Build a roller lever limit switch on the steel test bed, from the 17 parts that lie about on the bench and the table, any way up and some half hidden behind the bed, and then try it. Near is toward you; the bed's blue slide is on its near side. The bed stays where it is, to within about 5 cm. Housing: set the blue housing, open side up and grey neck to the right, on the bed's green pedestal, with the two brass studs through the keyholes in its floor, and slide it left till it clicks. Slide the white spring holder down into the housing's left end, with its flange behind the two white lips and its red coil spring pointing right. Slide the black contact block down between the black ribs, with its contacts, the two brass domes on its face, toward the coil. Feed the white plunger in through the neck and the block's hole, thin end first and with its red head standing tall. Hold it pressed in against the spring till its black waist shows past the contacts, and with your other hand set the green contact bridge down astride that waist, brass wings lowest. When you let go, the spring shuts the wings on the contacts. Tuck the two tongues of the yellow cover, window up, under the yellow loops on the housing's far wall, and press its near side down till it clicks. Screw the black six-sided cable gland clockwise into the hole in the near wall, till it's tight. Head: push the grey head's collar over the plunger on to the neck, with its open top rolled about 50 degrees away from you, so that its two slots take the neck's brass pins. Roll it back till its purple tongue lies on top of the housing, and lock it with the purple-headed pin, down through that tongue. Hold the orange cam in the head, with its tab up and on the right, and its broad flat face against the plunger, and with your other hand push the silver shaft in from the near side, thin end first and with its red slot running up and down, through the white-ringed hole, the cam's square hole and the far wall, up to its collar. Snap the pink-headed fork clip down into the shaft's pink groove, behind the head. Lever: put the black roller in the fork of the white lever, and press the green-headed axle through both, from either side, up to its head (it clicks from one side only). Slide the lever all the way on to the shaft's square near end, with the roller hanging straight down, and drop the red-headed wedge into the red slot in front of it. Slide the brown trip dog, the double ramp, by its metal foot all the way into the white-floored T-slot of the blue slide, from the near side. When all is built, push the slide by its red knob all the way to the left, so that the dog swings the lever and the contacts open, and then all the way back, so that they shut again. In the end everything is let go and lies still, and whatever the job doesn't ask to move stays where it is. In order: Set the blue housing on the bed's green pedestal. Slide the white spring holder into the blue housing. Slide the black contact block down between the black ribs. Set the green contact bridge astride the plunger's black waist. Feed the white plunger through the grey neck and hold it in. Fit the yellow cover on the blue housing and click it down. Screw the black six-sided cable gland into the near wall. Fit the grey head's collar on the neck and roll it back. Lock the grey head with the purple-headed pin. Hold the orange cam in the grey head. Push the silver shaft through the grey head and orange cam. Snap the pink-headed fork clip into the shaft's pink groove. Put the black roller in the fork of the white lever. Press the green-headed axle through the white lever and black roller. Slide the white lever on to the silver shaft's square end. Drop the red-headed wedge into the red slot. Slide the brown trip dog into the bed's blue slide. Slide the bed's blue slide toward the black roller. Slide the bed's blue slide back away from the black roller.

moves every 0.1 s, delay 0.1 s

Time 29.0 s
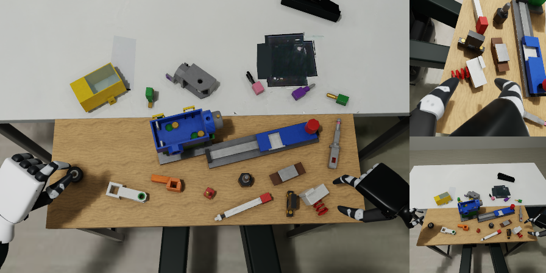C573 R574734285436576508479473594046e629716204 L438702291583533546498420560015e375674210

R500502508507493482500 L480500488493495483500
R497504506506492482500 L481499489493495484500
R496506505506492483500e508483519 L483498490493495484500e501506481
R497505506506492484500e509481519 L485498491493496485500e501510479
R501499506505495489500 L490502493495497490500
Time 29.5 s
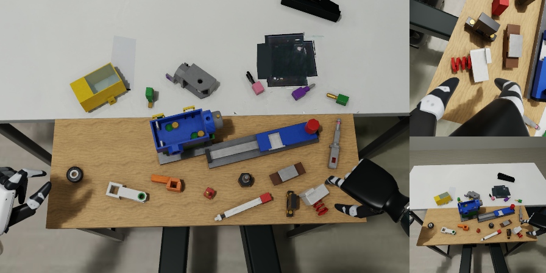C573 R573739286461592508459475588046e632710212 L429698287585512551470432567015e375674204

R501498507505496489500 L493505494495497490500
R499504505504495487500 L495502496495497487500
R497504503503495489500e503488515 L497500496496498489500e503515485
R497502505503497494500e504487512 L499500497498499495500e504515484
R501501506503498495500 L499502498
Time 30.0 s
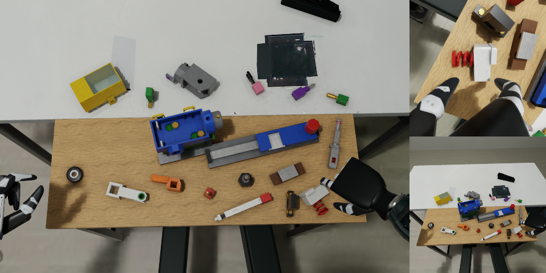C573 R572742287478597509447480583046e633706218 L425698286584501554457443570015e376678198

R501502506503499496500 L499502499
R499505503502499497500
R499504502e502494505 Le504514488
R499502501e503493505 Le504514488
R502497503 L498500499
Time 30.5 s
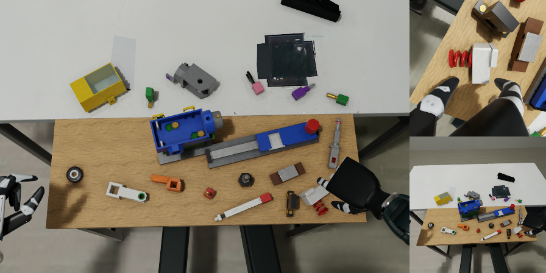C573 R572744288482598511445480581046e634705220 L426698285585502553457444570015e376682195

R502496504
R501498502
hold
hold
hold
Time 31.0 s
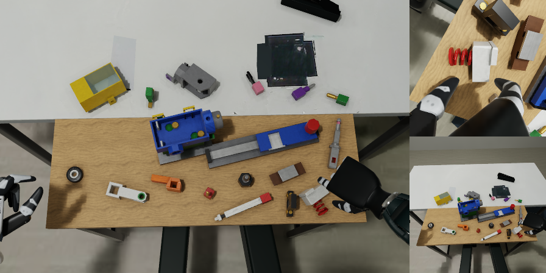C573 R572744289483598512444481581046e635703220 L425698285584501554455444570015e377683193

hold
hold
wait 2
R498506502500499499500
R497511503
R496511503
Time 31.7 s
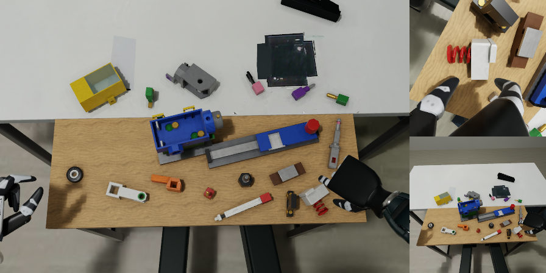C573 R573745290484598513445480581046e634703221 L425698285584501554456444570015e377684193

R495510500
R496509500e500499503
R496510499e501497503
R499508500
R501503503
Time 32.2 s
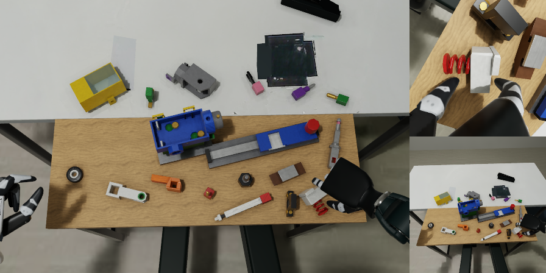C573 R571750290483598511444481581046e633705222 L425698285584501554456444570015e377684193

R500504501
R499506500
R498505499500500500460
R498504498499500500460
R498502498499499500483e501497502
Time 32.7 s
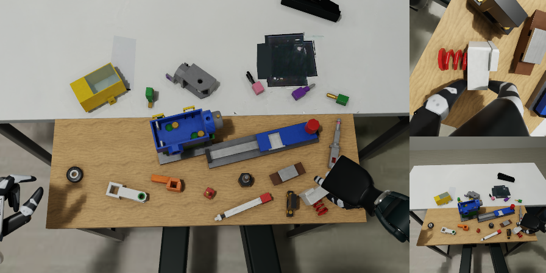C573 R571751291483598513445480581023e633705222 L425698285584501554456444570015e377684193

R499502498500499500483e501497502
R500502498500500499483
R500502499
R499502498
R499501499
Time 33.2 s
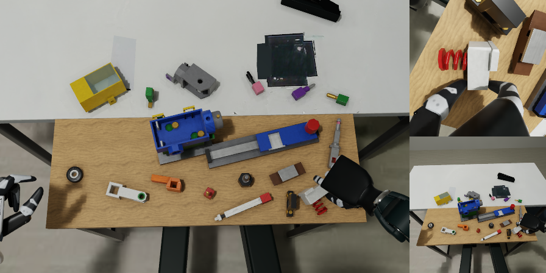C573 R571751291483598513445480581023e633704223 L425698285584501554456444570015e377684193

hold
R499488499
R500476499
R498458501503498499490
R499444506508497497490
R491438508513494495490
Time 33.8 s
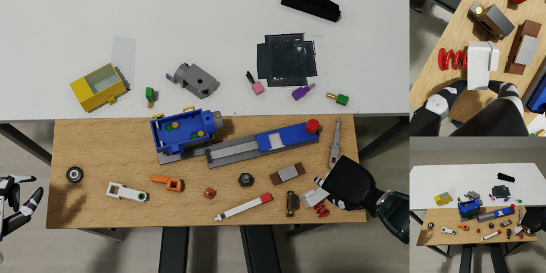C573 R570745289484598511444481580023e635701223 L425698285584501554456444570015e377684193

R485439509515493493490
R475443511517491492490
R468445513519490493490
R461451515520490494490
R457457514520490494490
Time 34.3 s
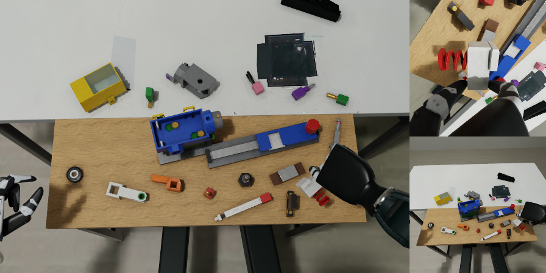C573 R561718293495594534431473567023e633693235 L425698285584501554456444570015e377684193

R456464513518490495490
R456468511516490496490
R465476508512491497490
R465479508513491497490
R465481509514492495490
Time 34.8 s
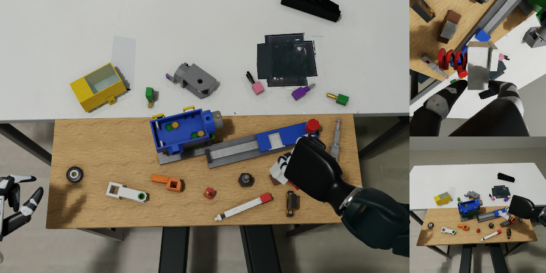C573 R545706299499583555420466549023e622693252 L425698285584501554456444570015e377684193

R468485506511493496490
R466484506511492497490
R463485508513492495490
R469488507511493496490
R466489506511493497490e476490520
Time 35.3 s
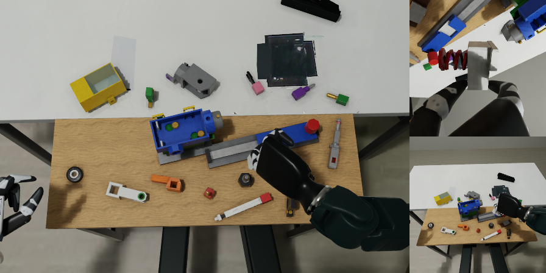C573 R532701302500571570412467533023e610693263 L425698285584501554456444570015e377684193

R464490509513493495490e475487521
R470488507511493497490
R468486508512493497490
R465492508513492495490
R469495505509493496490e480486514
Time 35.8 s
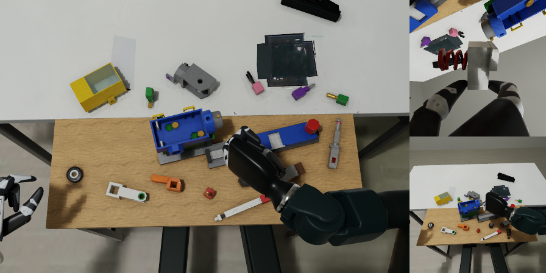C573 R518699307498556583406470518023e600691270 L425698285584501554456444570015e377684193

R468495505510493496490e479483514
R466490510515493495490
R472491508511494497490
R469498505510493495490
R466499508514492494490e476487511
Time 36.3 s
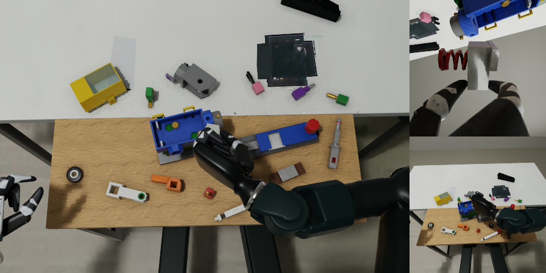C573 R505698310494541591403477503023e590687276 L425698285584501554456444570015e377684193

R473500505509494496490e481484510
R472496506511494496490
R467496510516492495490
R475503505509494496490
R476507503508494496490
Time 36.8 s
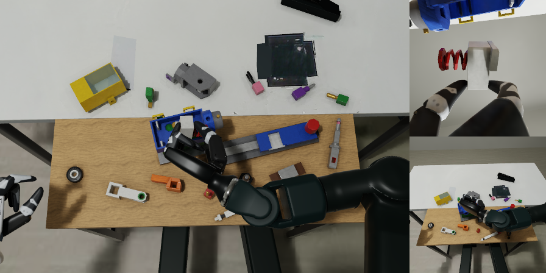C573 R492700314486523596401488489023e581684279 L425698285584501554456444570015e377684193

R475506505512493495490e481495504
R480507505509495496490e483494504
R483504504508495497490
R485503504509495497490
R489510503508496496490
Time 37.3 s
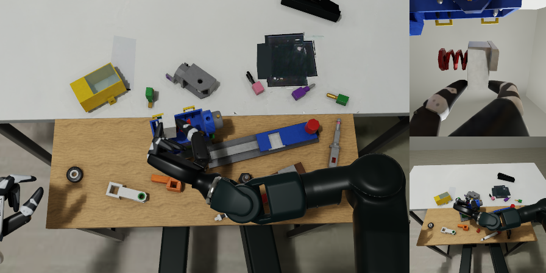C573 R483704316479509597402499479023e575684280 L425698285584501554456444570015e377684193

R490509502506497498490
R493505501503498499490
R496505500
R498505499501499500490
R499507500
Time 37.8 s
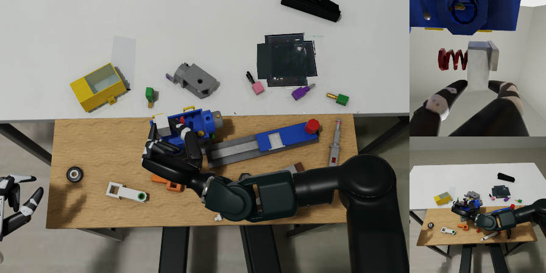C573 R480707317475502597403504475023e572685280 L425698285584501554456444570015e377684193

R499508500501499500490
R499508500
R500506500
R500502500
hold
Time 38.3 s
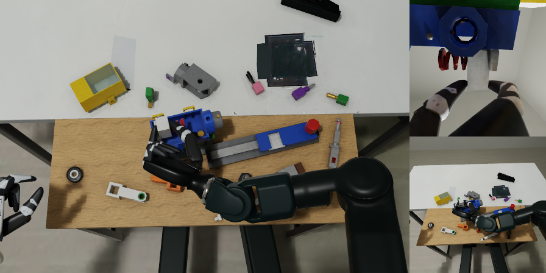C573 R480711317475501597403505475023e572688280 L425698285584501554456444570015e377684193

hold
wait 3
R498500502501499500490
R496500502502499501490
R497501502
R498502499
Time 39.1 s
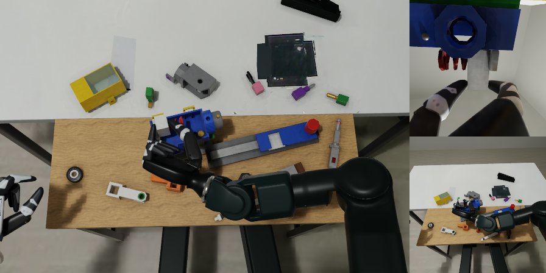C573 R479711318474499596404505474023e572688280 L425698285584501554456444570015e377684193

R499502499
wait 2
R500502499
R500504499
R500505499
R500505500
R500504500
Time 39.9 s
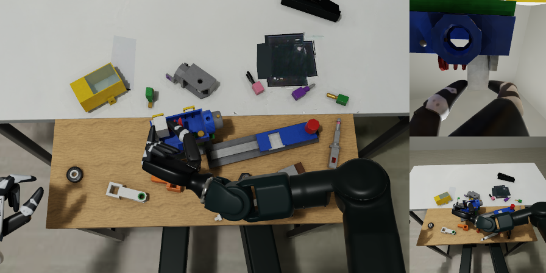C573 R479712318473499596404504473023e571689279 L425698285584501554456444570015e377684193

R501505500
R501506499
R501507500
R501508500
R501509499
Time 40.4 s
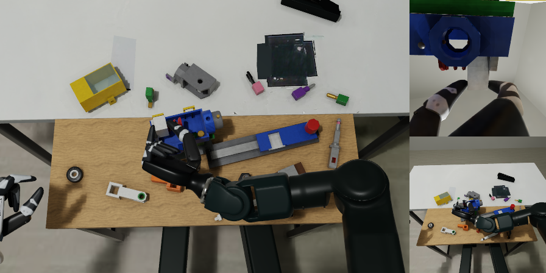C573 R479712318473497596404503473023e571690279 L425698285584501554456444570015e377684193

R501510498
R502511498
R503512498
R500500500500500500490
hold
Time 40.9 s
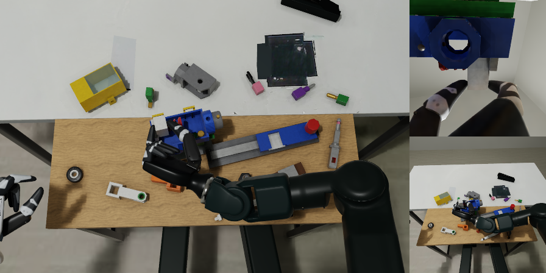C573 R479712318473496596404503473023e571691279 L425698285584501554456444570015e377684193

hold
R501502500
R502500500
R502497501
R502497501
R502495500499501499490
R503493498499501498490
R503492497498501498490
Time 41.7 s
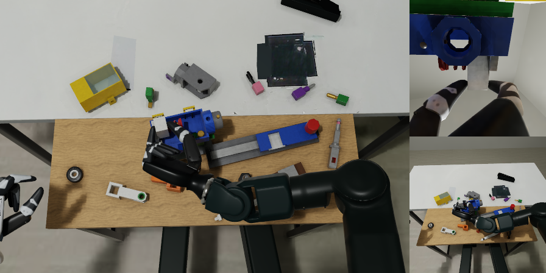C573 R479712317473499596404504473023e571690279 L425698285584501554456444570015e377684193

R502492500
R501493502
R502496502
R502497502
R502497502
R502498503
R501498502
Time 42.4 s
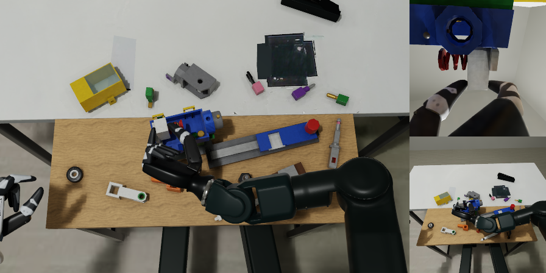C573 R479711316473500596404505473023e572688280 L425698285584501554456444570015e377684193

hold
hold
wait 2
R500503500
R499506499
R499505499
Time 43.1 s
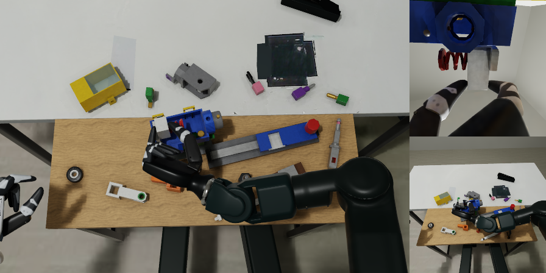C573 R479710317474500597404505474023e572688280 L425698285584501554456444570016e377684193

R499504498
R498505498
R498505498
R499506498
R498505497
